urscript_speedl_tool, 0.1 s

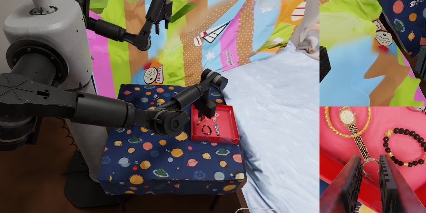R 225 793 732, 8 100 5, 53 0 -85, 16. L 15 507 1169, 0 100 2, -61 2 -79, 80. Camera 866, 0 70 71, 100 0 0

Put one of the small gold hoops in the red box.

speedl(in_tool([-0.005, -0.003, 0.018, 0.00, 0.00, 0.00]), a=5) # right
rq_move(255) # right
speedl(in_tool([0.000, 0.000, 0.000, 0.00, 0.00, 0.00]), a=5) # left
rq_move(0) # left
